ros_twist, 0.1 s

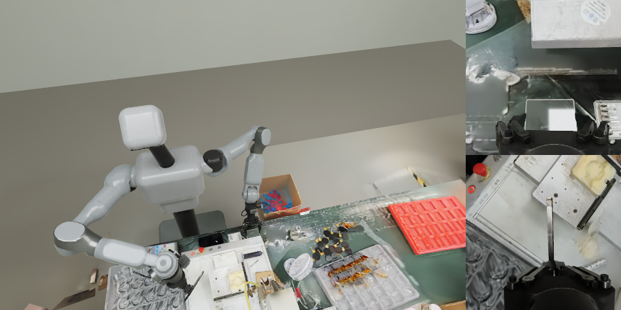R 487 7 281, 13 15 -98, 77 61 20, 6. L 182 402 13, 50 0 -87, 0 -100 0, 81. Camera 775 141 1547, -63 14 -77, 22 98 0

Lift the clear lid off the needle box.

right_twist: {linear: {x: 0.000, y: 0.000, z: 0.000}, angular: {x: 0.00, y: 0.00, z: 0.00}}
right_gripper: {position: 0.003}
left_twist: {linear: {x: -0.004, y: 0.000, z: -0.016}, angular: {x: 0.00, y: 0.00, z: 0.00}}
left_gripper: {position: 0.077}
